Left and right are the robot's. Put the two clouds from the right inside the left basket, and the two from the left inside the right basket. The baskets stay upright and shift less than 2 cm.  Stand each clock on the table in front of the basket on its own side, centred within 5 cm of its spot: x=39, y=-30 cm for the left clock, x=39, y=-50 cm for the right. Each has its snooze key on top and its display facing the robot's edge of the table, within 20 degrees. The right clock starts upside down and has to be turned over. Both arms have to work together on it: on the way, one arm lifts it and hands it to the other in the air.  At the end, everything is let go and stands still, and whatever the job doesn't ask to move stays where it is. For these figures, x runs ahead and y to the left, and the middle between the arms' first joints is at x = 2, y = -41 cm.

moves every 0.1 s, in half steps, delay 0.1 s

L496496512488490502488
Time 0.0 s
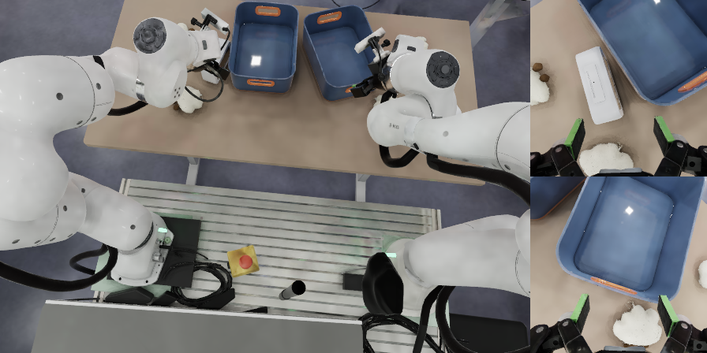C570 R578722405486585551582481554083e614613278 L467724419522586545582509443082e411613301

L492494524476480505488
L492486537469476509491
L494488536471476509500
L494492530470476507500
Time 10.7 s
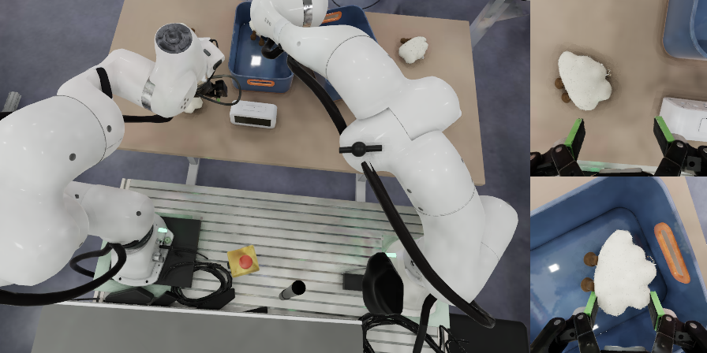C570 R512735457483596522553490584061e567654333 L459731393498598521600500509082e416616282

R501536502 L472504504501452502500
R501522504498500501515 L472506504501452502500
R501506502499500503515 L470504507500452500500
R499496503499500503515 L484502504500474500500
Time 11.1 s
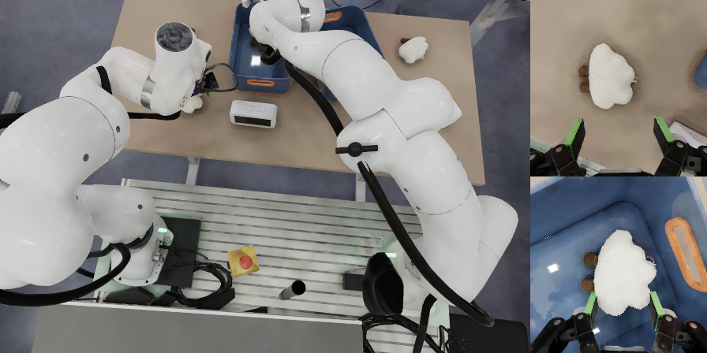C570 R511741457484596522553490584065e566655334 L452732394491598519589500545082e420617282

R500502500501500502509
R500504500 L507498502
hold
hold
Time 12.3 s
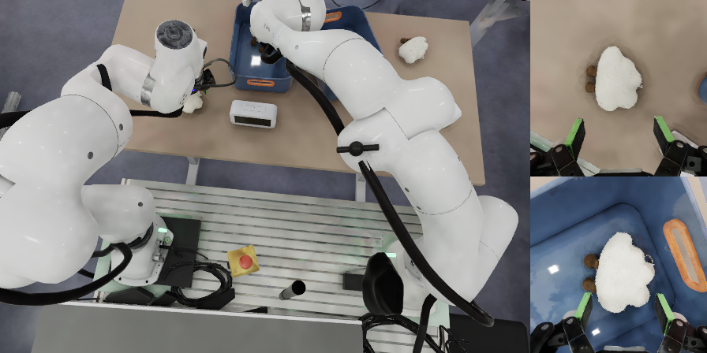C570 R511740457482596522553490584077e566654333 L451733394489598518586500551082e421616283

R507430478 L494556507
R509422484 L494554513
R519428482499508498506 L495542510
R530440472499514498506 L496532508
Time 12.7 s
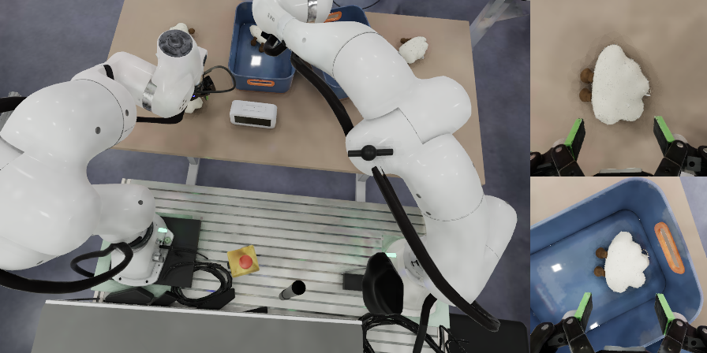C570 R512726454482596522554491584078e569646328 L450743395490598516586500551082e422615292

R553470448502530499500 L496526508
R569490434504544500500 L496528508
R582506429506548500500 L497520503503500501460
R580502434507548502500 L498508501503500501460
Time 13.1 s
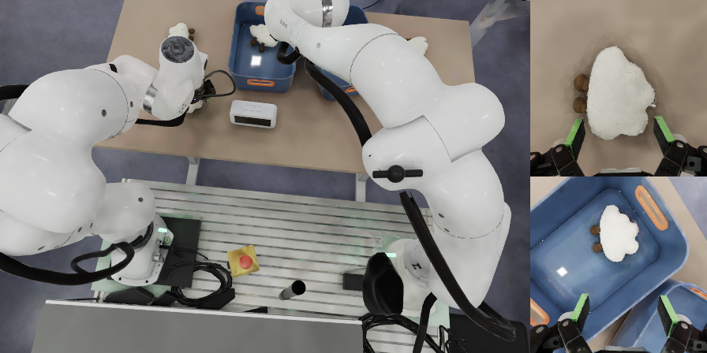C570 R526720442488595528576491564083e574633315 L450749397490598517586500551079e423614298

R584500445507548502500e549446443 L500498500503498501460
R586500451506546500500e555452452 L498498501501498502460
R588498457506546500500 L497498499500500500460
R586498462505548502500 L498498501500500500460
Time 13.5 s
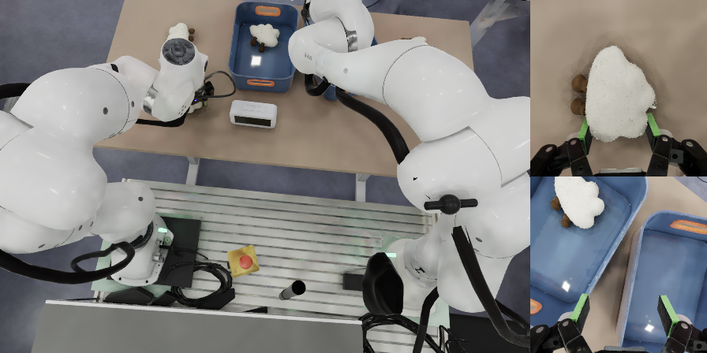C570 R541720432496594534592490538083e582623305 L450749397490598517586500551062e423614298

R584500469505548502500 L500478500500500500460
R587498476506546500500 L500458500
R590496484506546500500 L499424498
R588498484507548502500 L500410496
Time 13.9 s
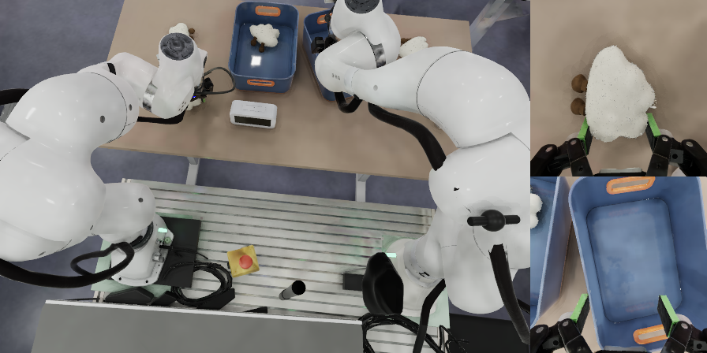C570 R560720426507593537600492503083e592618299 L449743397489598518586500551062e423615293

R590498494505548502500 L500404496
R589498499505546502500 L501408497
R593496508504546500500e523496504 L501428497
R591498511506546500500e510500505 L501444497
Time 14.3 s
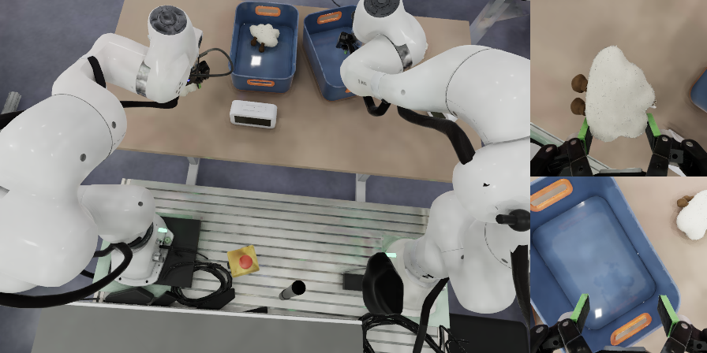C570 R579721425517592536594495468083e598616298 L449724397489598518586500551062e421617280

R594496518505548502500 L501476497
R593496525505548502500 L500492500
R589502533504548500500
R584508537504548500500
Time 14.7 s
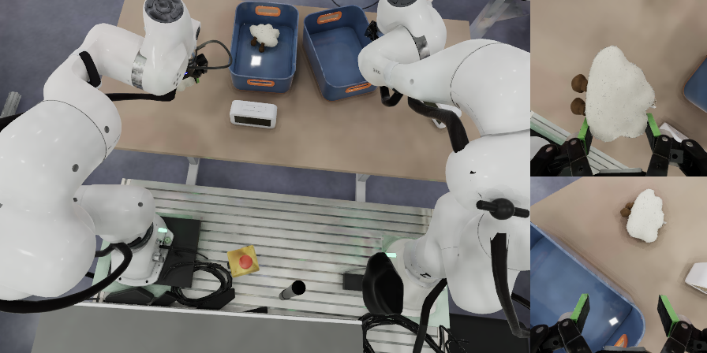C570 R599721429527591531577499436083e596618301 L449719397489598517586501551062e420618277

R574526543504534500500
R563538549502520499500
R545548545500510500500
R530546540
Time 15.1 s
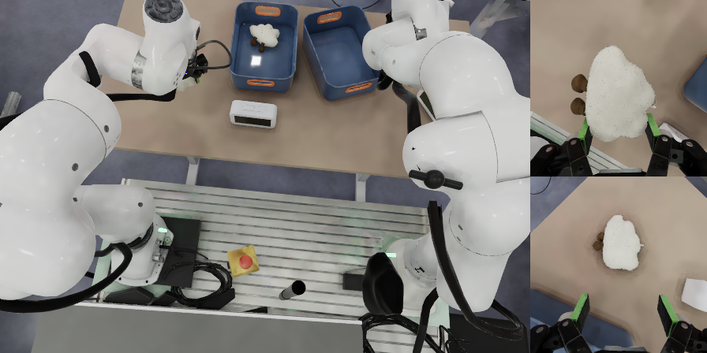C570 R614728437533591526561500421083e585624310 L449719397489598517586500551062e420618277

R508522522
R503502507
R496492501
R500494500
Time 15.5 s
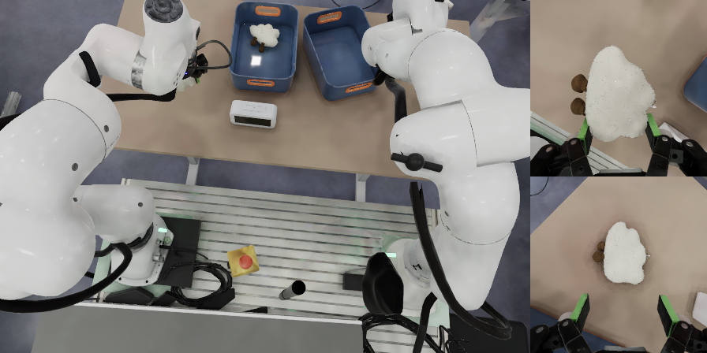C570 R616732441533591526561500421083e583628316 L449719397489598517586500551062e420618277

R504498500
R503498501
hold
hold
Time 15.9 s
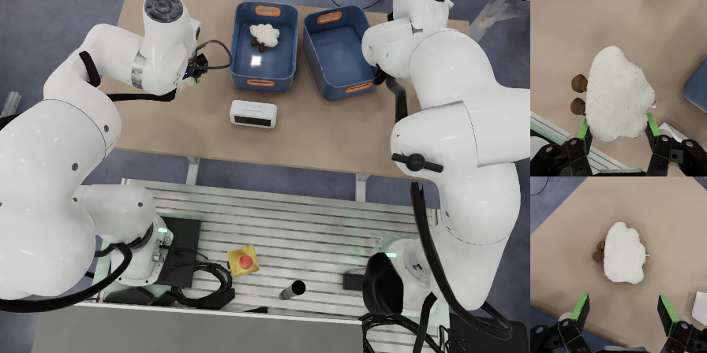C570 R616732441533591526561500421083e583628316 L449719397489598517586500551062e420618277

hold
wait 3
R511516507 L515500507502504499490
R521534511501500497500 L531500514502508499490
R524552519 L558502525503512501490
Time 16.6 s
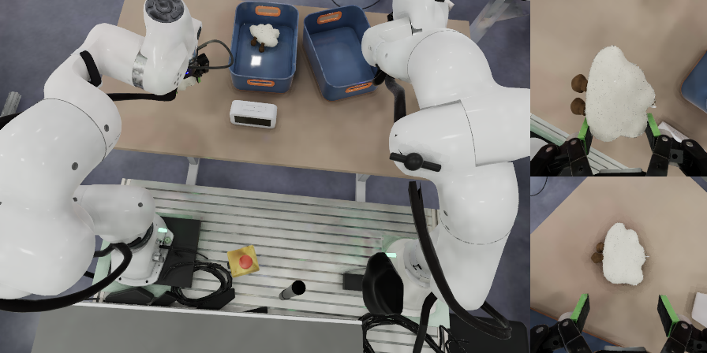C570 R619735441534590525560499420083e582630318 L453719398491598518588499548062e420617280

R518558521 L572502533503516501490
R513544517 L591502543505520502490
R512532515 L594502546505522502490
R506526511 L601502548505522502490
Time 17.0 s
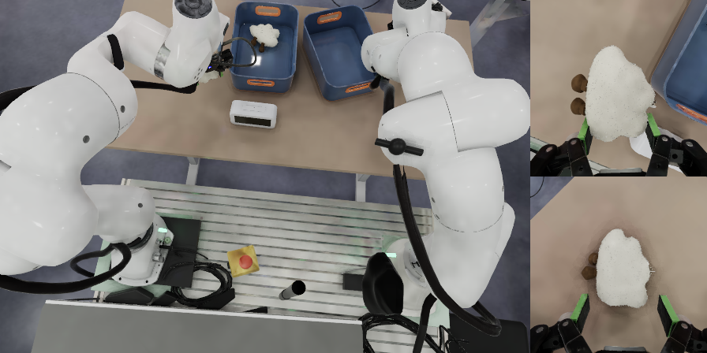C570 R622744444535590526560499420083e580634324 L468719405493597522593499536062e421615290

R506528511 L599502549504522500490
R505518509501498502460 L598502551504522500490
R500506504501498502460 L599502549505522502490
R496498501501500502460 L599500549505522502490
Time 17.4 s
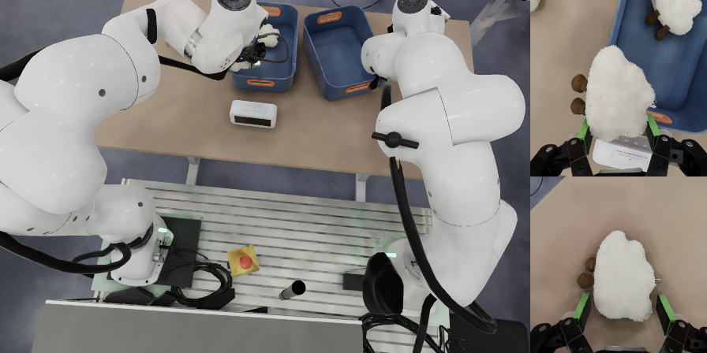C570 R623748446535590526561499421075e580637327 L490720414497597526598498519062e424615309

R498500501501500502460 L599500549505522502490
R500502500501500502460 L599500549505522502490
R500502500501500502460 L601500548504522500490
R500478500500498500460 L601498548504522500490
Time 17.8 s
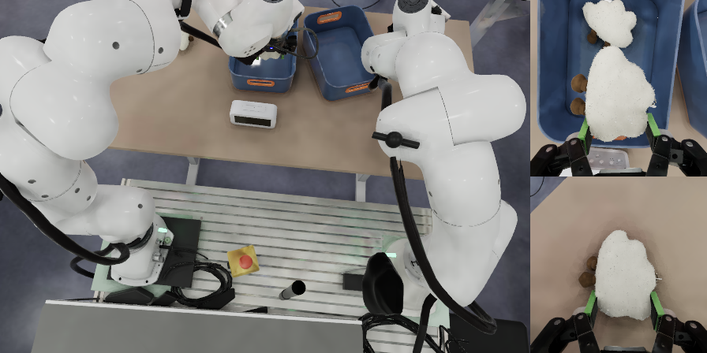C570 R623748446534590526561500420061e581636327 L511720424502596529600498501062e426619329

R497452499 L599498549505522502490
R507414495 L601498548507524502490
R516398492 L601498548507524502490
R534398487 L598496551505522502490
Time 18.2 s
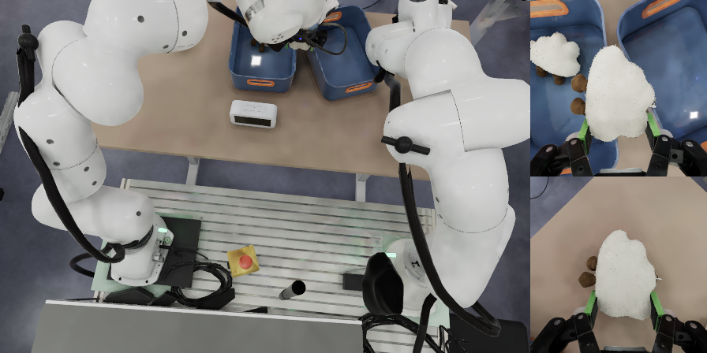C570 R625733446534590527561500421061e584630321 L536721434508594532598498481062e435631348

R542406482 L600496550505522502490
R539428484 L604496549504522500490
R529444487 L602498550506524500490
R512474493 L584522543504520500490
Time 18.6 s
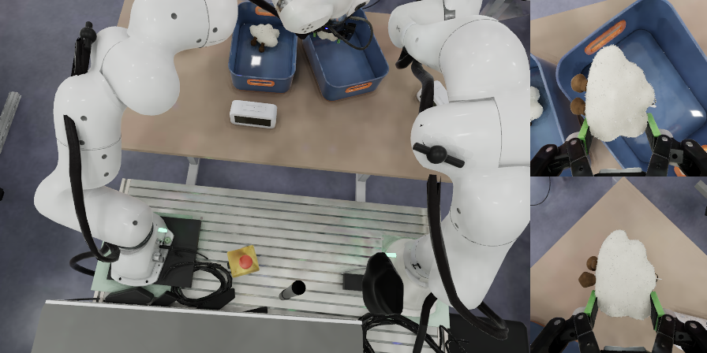C570 R632718443534590527561500421061e590624315 L554722443513594533594499466062e445644357

R503492497 L569550536503514501490
L536572521503506501490
L510574511
L497556503
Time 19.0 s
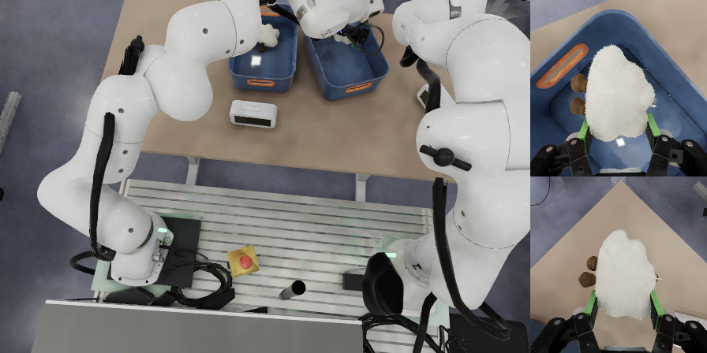C570 R633716442534590526562500421061e592623314 L566735448515593533591500458062e456660362

L497540503
L501528504
L503528501
L503514501502500499514
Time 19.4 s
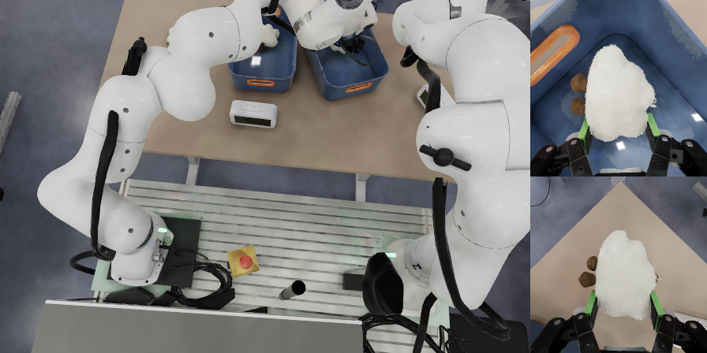C570 R633716442534590526561500421061e592623314 L565745448515593533591500458062e457662363

L501500502502500499515
L499490503502500499515
L498492501500500500508
L498494501
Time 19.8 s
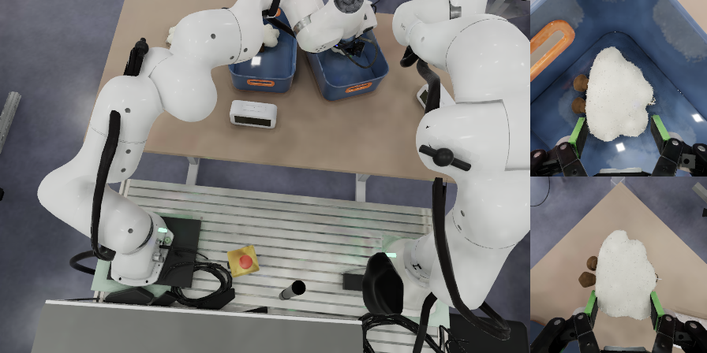C570 R633716442534590526561500421061e591623314 L566746448515593533591500458076e457663363

L498494501
L500494500
hold
hold
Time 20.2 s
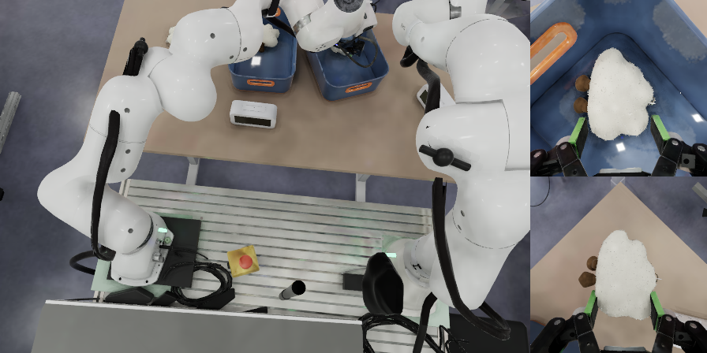C570 R633716442534590526561500421061e591623314 L566746448515593533591500458076e457663363

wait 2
L497478493
L493458486
L490430485
L491418488
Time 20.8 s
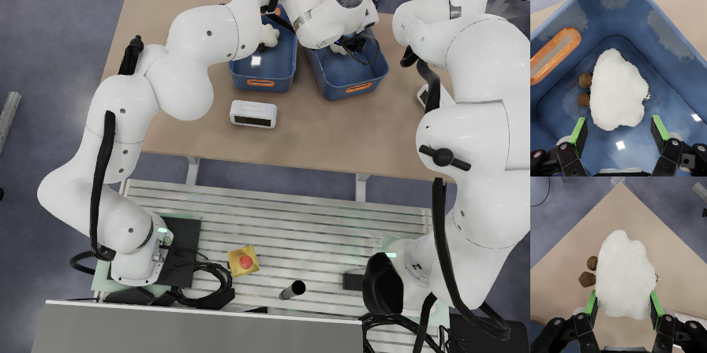C570 R633716442534590526561500421061e591623314 L565739447515593533591500458076e455659362

R482500498499498503490 L482412496500498500506
R466500495499496503490 L467410502500496500506
R434500490497492503490 L427444506500490500506
R418502486496488501490 L400480507500484500500
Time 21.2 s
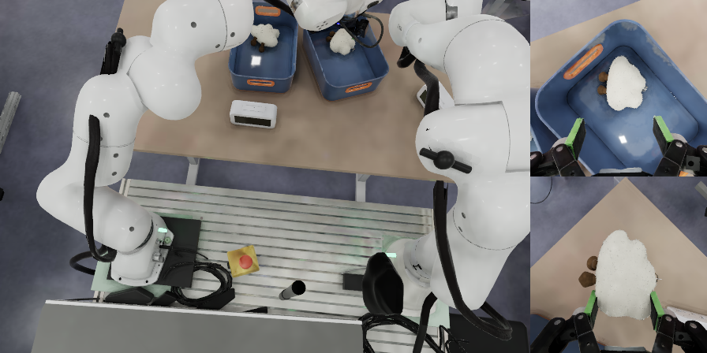C570 R628716442533591527563500423061e591623312 L559721447514593534592501460082e451649358

R400502484496486501490 L386508508502482499500
R393502482497486503490 L390504509503482497500
R391500481495484504490 L393500504502482499500
R391500481495484504490 L391502506502482499500
